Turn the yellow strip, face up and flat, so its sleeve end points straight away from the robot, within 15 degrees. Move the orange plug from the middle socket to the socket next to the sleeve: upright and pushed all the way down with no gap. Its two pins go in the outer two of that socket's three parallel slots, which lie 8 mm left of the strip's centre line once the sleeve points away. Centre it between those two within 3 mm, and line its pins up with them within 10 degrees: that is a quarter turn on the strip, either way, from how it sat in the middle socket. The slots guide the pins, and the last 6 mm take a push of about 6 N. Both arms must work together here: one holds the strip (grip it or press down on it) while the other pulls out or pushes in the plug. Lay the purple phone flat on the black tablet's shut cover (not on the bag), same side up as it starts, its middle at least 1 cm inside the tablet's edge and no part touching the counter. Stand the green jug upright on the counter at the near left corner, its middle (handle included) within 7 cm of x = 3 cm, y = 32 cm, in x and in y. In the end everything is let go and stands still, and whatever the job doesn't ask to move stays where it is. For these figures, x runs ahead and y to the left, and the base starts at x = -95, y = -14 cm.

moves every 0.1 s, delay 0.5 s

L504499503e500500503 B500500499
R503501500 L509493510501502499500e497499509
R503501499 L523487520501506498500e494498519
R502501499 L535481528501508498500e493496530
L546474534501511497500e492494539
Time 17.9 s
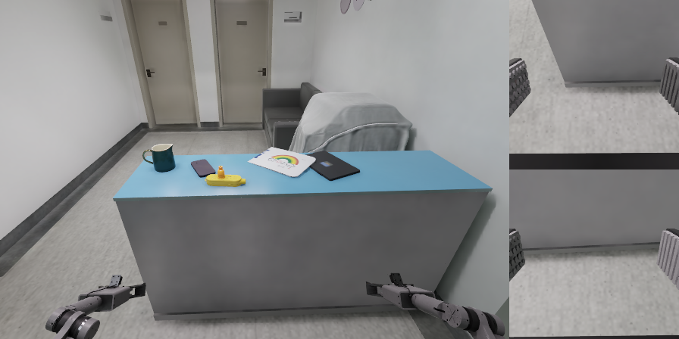C529 R607694387499569573600502499082e609638253 L390695390501568573600498501083e387638256 E500528

L555470536500514497500e491491546
L560464537500515499500e490486553
L564461534500517500500e490481558
L563459530499519502500e491475561
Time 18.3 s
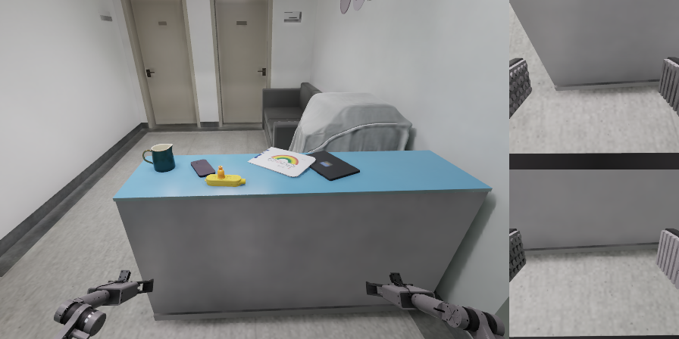C529 R607693387499569573600502499081e608638253 L399693395507568573600496494081e386637262 E500528

L558457525498519504500e492468563
L552456520498518505500e493461563
L542457516498518508500e493455561
L530457513497517510500e494448559
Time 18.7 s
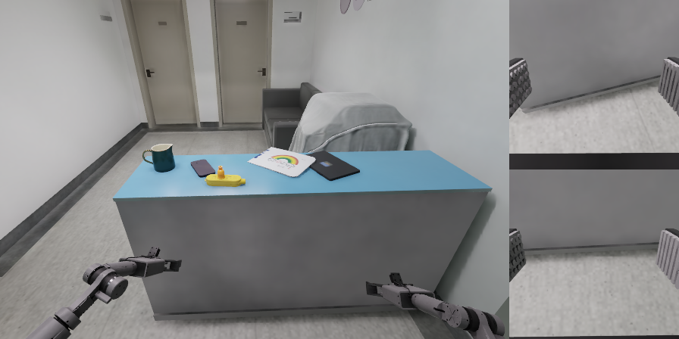C529 R607693387499569573600502499081e608638253 L425681407525568568596493472081e383633281 E500528

L517457511496514511500e495442555
L504456509496512512500e496438550
L493455508496510513500e496434543
L484453508495507513500e496432537
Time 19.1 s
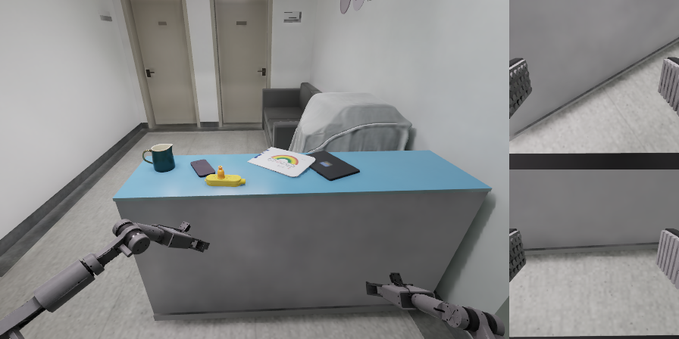C529 R607693387499569573600502499081e608638253 L450666414539573556584496446081e381619306 E500528

L476450508495505512500e497432529
L472448506496503511500e495434522
L469448504496501510500e494436515
L468448502496499508500e494440509
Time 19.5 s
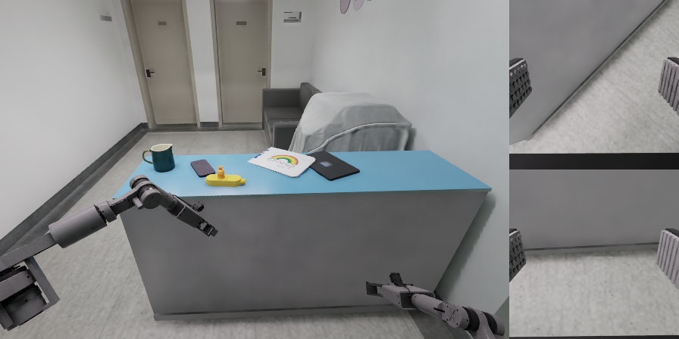C529 R607693387499569573600502499081e608638253 L457650416537584541570504429081e380595328 E500528

L468449500496498506500e493446504
L471452498496497504500e493452501
L475457498497497502500e493458498
L478462497498497502500e493465497
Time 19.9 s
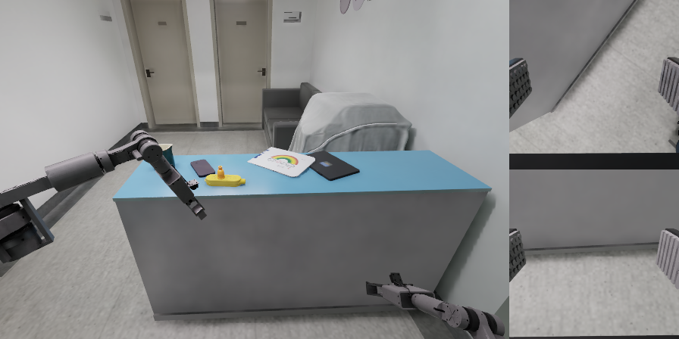C529 R607693387499569573600502499081e608638253 L448631416524592530563509423081e379568340 E500528

L482469497498497501500e494472496
L487477498e496480497
L491486499e496489498
L496494500e499496499
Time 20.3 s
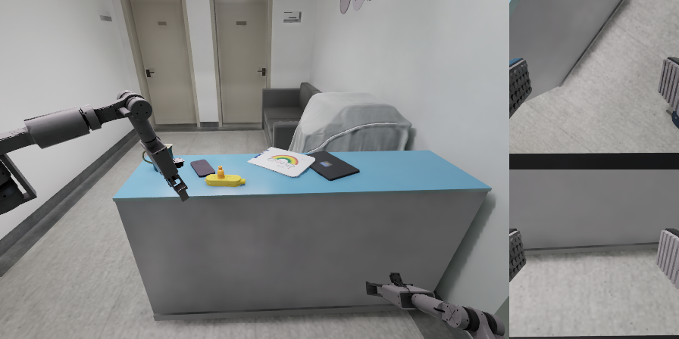C529 R607693387499569573600502499081e608638253 L437613415516596523563509423081e377547342 E500528

L498498501
L498499501
L498499501
L498499501
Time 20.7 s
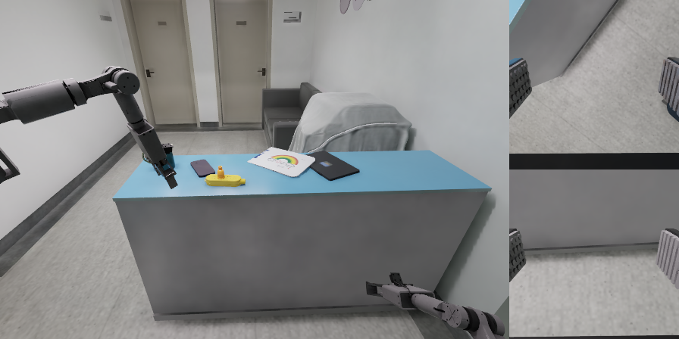C529 R607693387499569573600502499081e608638253 L431602413514597521565507424081e375537341 E500528

L498498501
hold
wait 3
R495495505501499501500e503499504
R478479519503494502500e510498516
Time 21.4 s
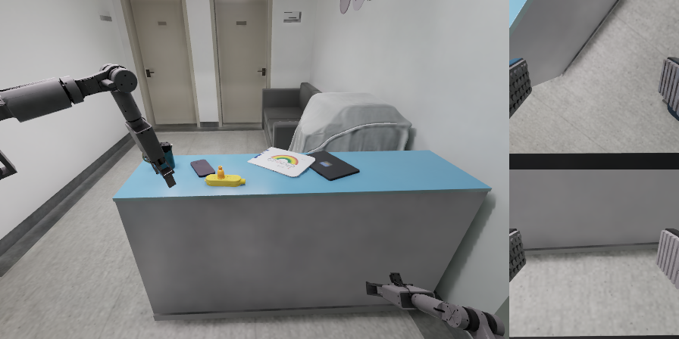C529 R607693387499569573600502499081e609638254 L430601413514597521565508424081e374536340 E500528

R456460534505488504500e519494531
R435439544507483506500e527489547
R421424542507478506500e534480559
R414415532506474504500e539469569
R415413518505472501500e541456575
R425417501503471498500e542442577
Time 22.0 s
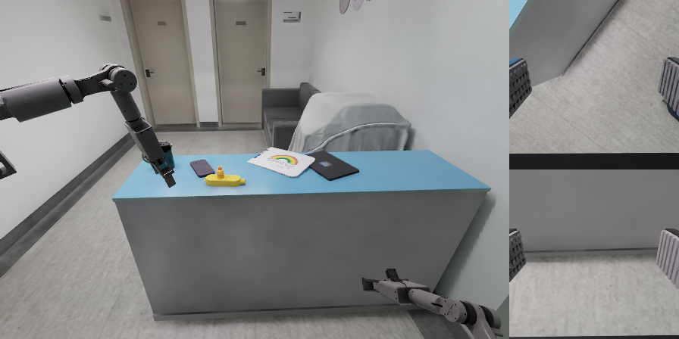C529 R600688392493567574600505505081e612637258 L430601413514597521565508424081e374536340 E500528

R442425485500472494500e541428573
R465435473497475489500e538416566
R489445467495480486500e536407554
R512453465494485484500e533402538
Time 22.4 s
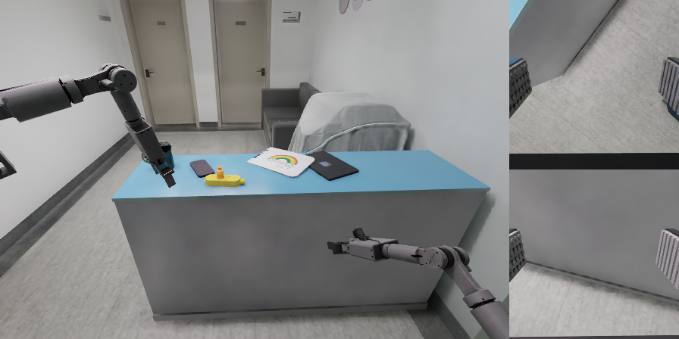C529 R566657406462559572592511539081e626627283 L430601413514597521565508424081e374536340 E500528

R531458466493490483500e530402522
R543461468492495484500e527408508
R549464470492499486500e523417496
R548468473493502488500e520430488
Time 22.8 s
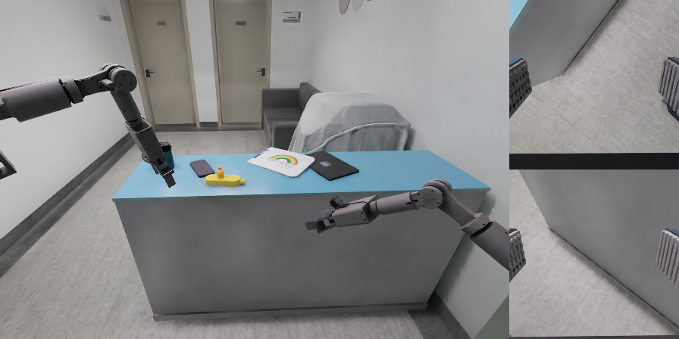C529 R544628397444566550570506571081e643597310 L430601413514597521565508424081e374536340 E500528

R542472477495504490500e515445484
R532478483496504494500e511461485
R519487490498502497500e507478490
R507495497e502492496
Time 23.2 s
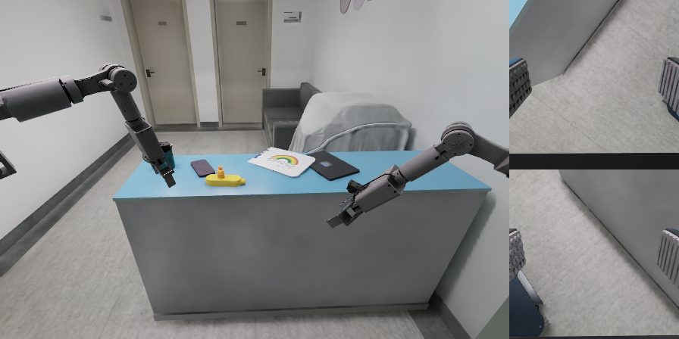C529 R556612381455583533561502579081e655559319 L430601413514597521565508424081e374536340 E500528

hold
hold
hold
hold
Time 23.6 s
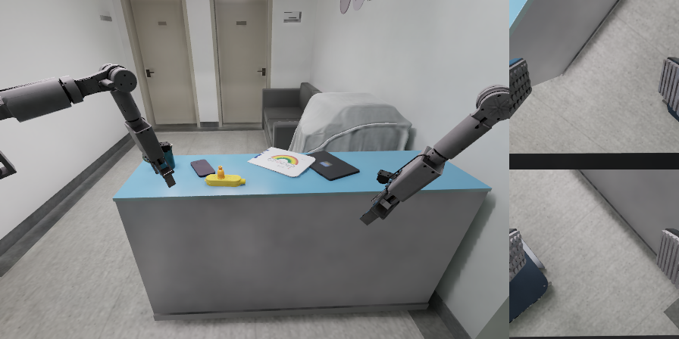C529 R571602372466590527564501577081e661538314 L430601413514597521565508424081e374536340 E500528

B505500501
B510499502
B515499503
B518499504
B518498505
B518498505
B518498505
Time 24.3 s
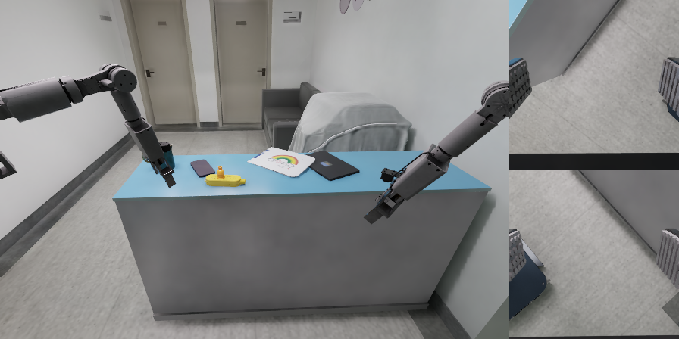C529 R572602372467590528565500576081e662536313 L430601413514597521565508424081e374536341 E500528

B518498504
B518498504
B518498505
B518498505
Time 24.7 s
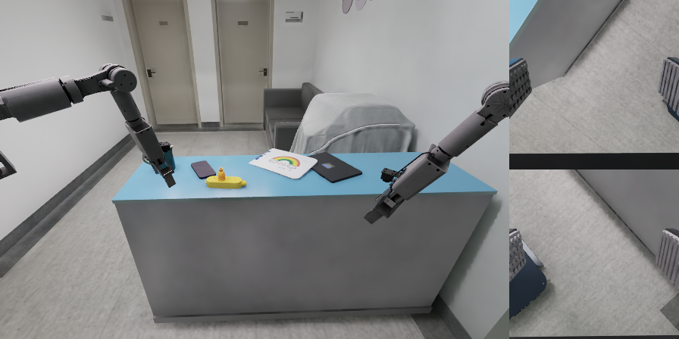C529 R572602372467590528565500576081e662536313 L430601413514597521565508424081e374536340 E500528

B518498505
B518498505
B518497504
B518497504
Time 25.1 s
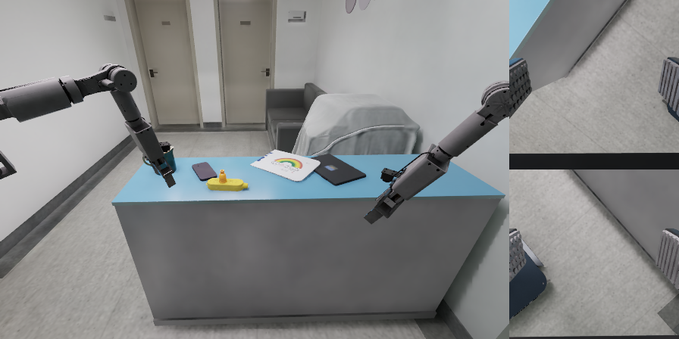C529 R572602372467590528565500576081e662536313 L430601413514597521565508424081e374536340 E500528

B518497505
B518498505
B518498505
B518498505
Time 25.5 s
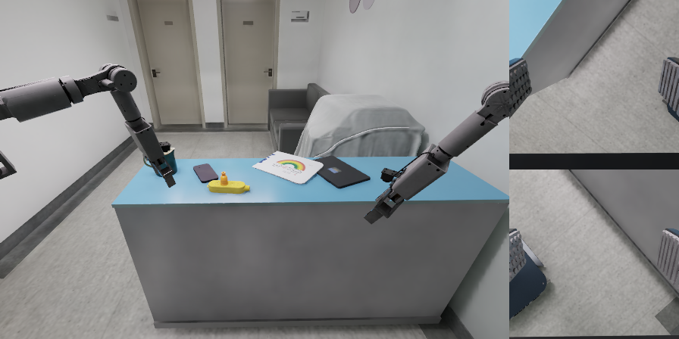C529 R572602372467590528565500576081e662536313 L430601413514597521565508424081e374536340 E500528

B518498504
B518498504
B518498505
B518498505
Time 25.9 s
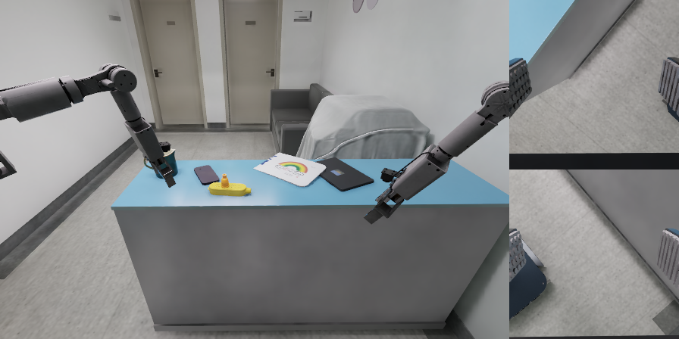C529 R572602372467590528565500576081e662536313 L430601413514597521565508424081e374536340 E500528

B518498505
B518498505
B518498504
B517497504
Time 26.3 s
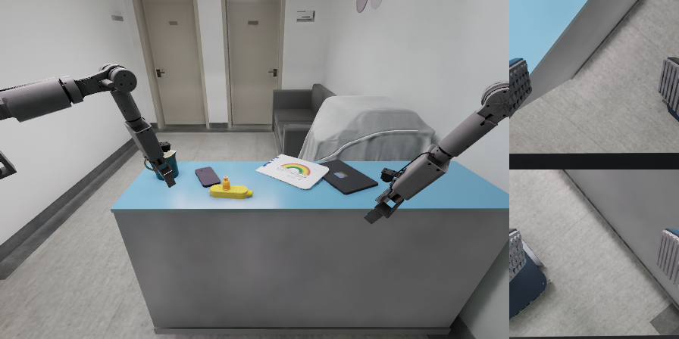C529 R572602372467590528565500576081e662536313 L430601413514597521565508424081e374536340 E500528

B517497504
B517497505
B518498505
B518498505
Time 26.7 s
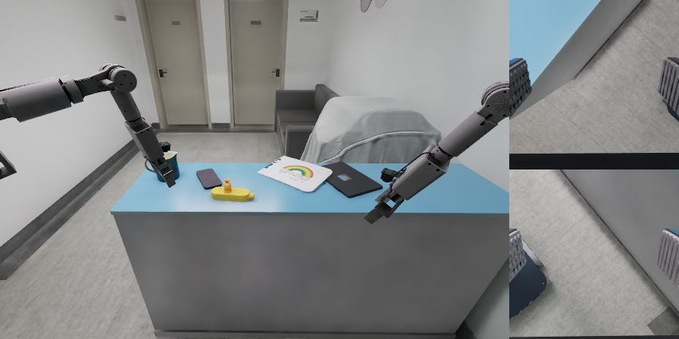C529 R572602372467590528565500576081e662536313 L430601413514597521565508424081e374536340 E500528

B518498505
B518498505
B518498504
B518498504
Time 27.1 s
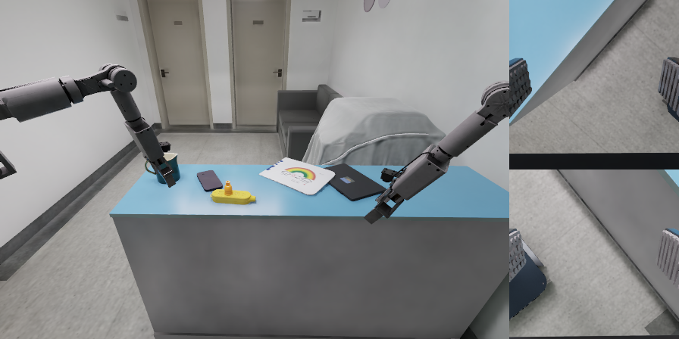C529 R572602372467590528565500576081e662536313 L430601413514597521565508424081e374536340 E500528

B518498505
B518498505
B518498505
B518498504
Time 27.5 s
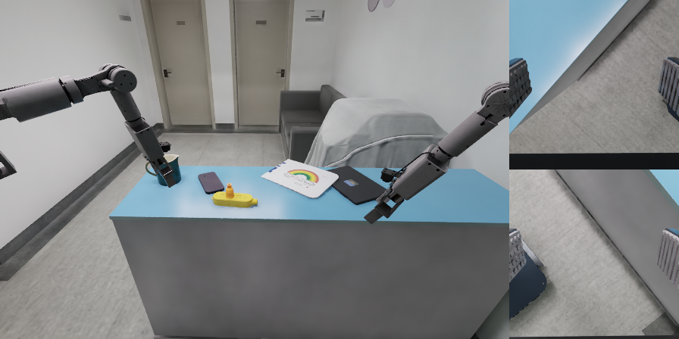C529 R572602372467590528565500576081e662536313 L430601413514597521565508424081e374536340 E500528

B518498504
B518498504
B518498505
B518498505
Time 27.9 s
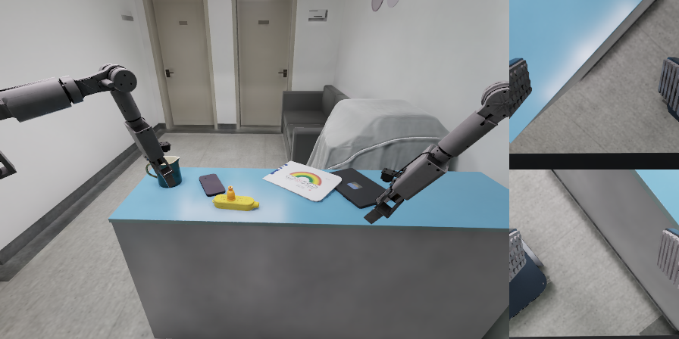C529 R572602372467590528565500576081e662536313 L430601413514597521565508424081e374536340 E500528

B518498505
B518498505
B518498504
B518498504
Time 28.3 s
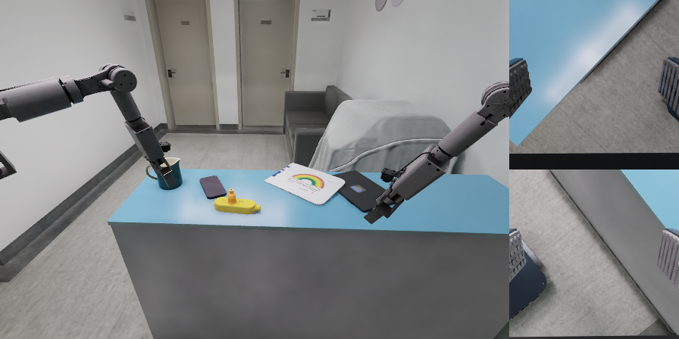C529 R572602372467590528565500576081e662536313 L430601413514597521565508424081e374536340 E500528

B518498505
B518498505
B518498505
B518499505
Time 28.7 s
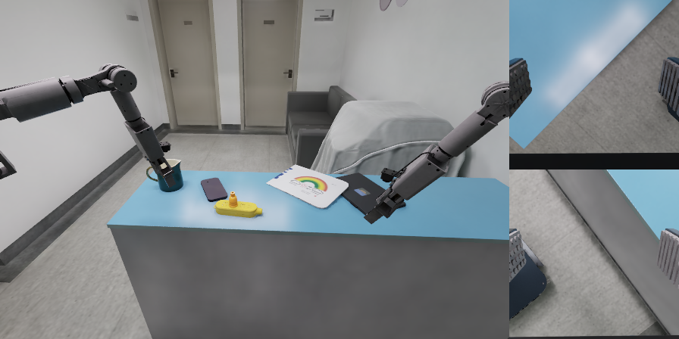C529 R572602372467590528565500576081e662536313 L430601413514597521565508424081e374536340 E500528

B518499505
B518499504
B518499504
B518499505
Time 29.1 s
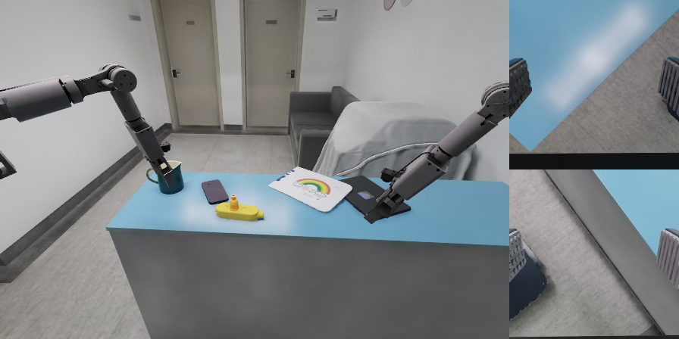C529 R572602372467590528565500576081e662536313 L430601413514597521565508424081e374536340 E500528

B518499505
B518499505
B518499505
B518499504
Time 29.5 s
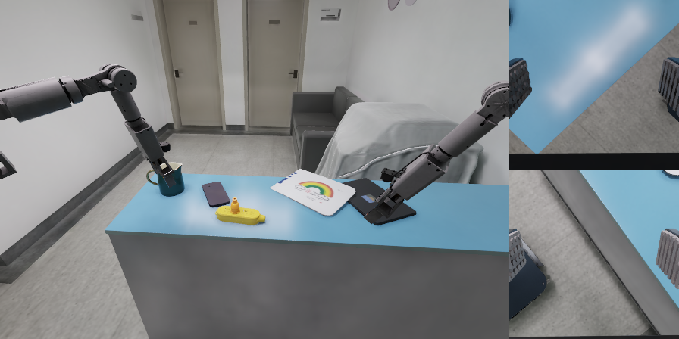C529 R572602372467590528565500576081e662536313 L430601413514597521565508424081e374536340 E500528

B518499504
B518499505
B518499505
B518500505
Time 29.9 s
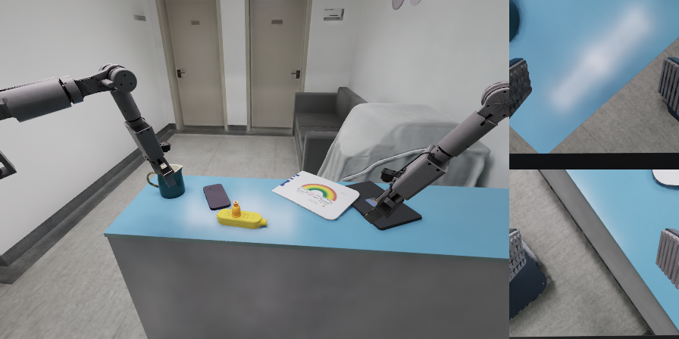C529 R572602372467590528565500576081e662536313 L430601413514597521565508424081e374536340 E500528

B518500505
B518500504
B518499504
B518499505
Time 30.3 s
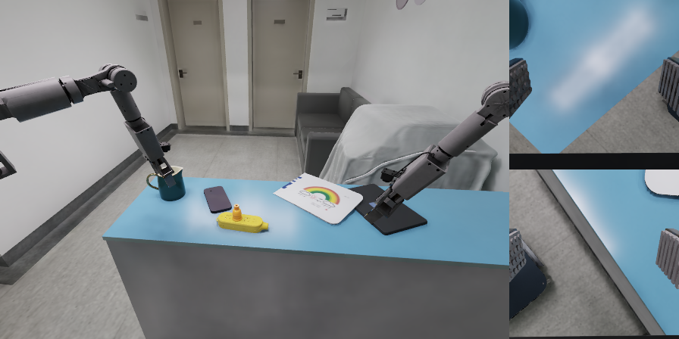C529 R572602372467590528565500576081e662536313 L430601413514597521565508424081e374536340 E500528

B518499505
B518499505
B518499505
B518499504
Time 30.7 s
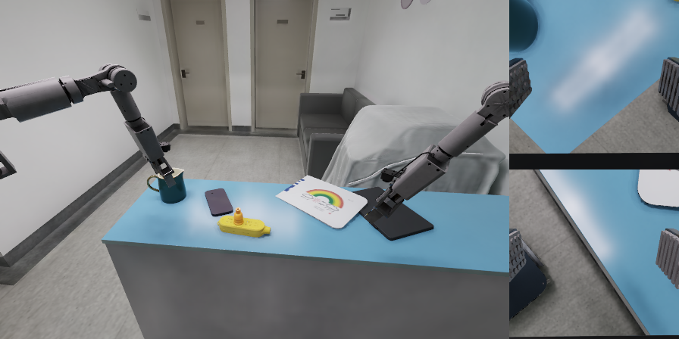C529 R572602372467590528565500576081e662536313 L430601413514597521565508424081e374536340 E500528

B518499504
B518499505
B518500505
B518500505
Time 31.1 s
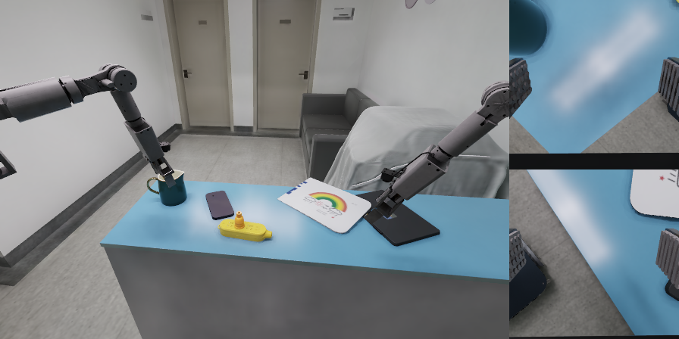C529 R572602372467590528565500576081e662536313 L430601413514597521565508424081e374536340 E500528

B518500505
B518499504
B518499504
B518499505
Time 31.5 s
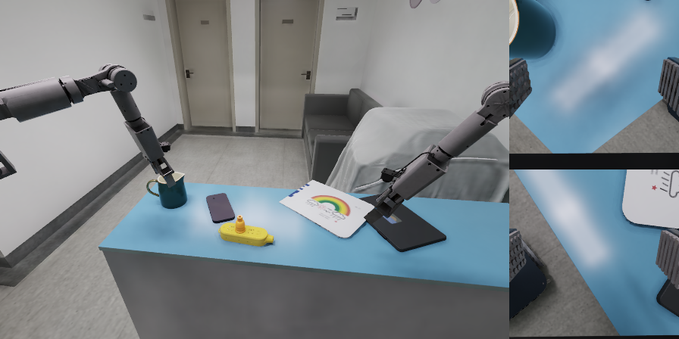C529 R572602372467590528565500576081e662536313 L430601413514597521565508424081e374536340 E500528

B518499505
B518499505
B518499505
B518499504
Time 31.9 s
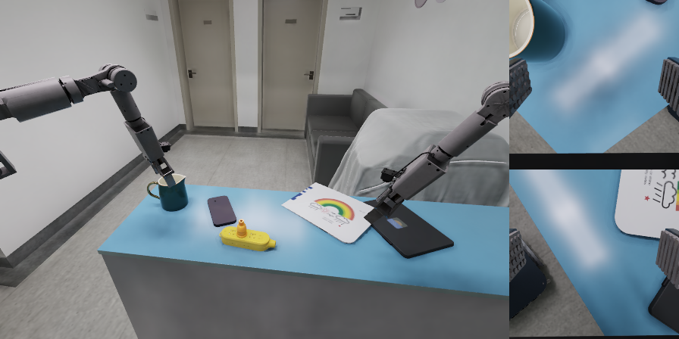C529 R572602372467590528565500576081e662536313 L430601413514597521565508424081e374536340 E500528

B518499504
B518499505
B518500505
B518500505
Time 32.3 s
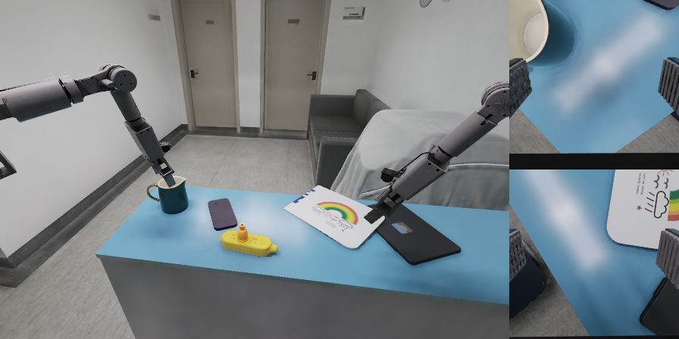C529 R572602372467590528565500576081e662536313 L430601413514597521565508424081e374536340 E500528

B518500505
B518499504
B518499504
B518499504
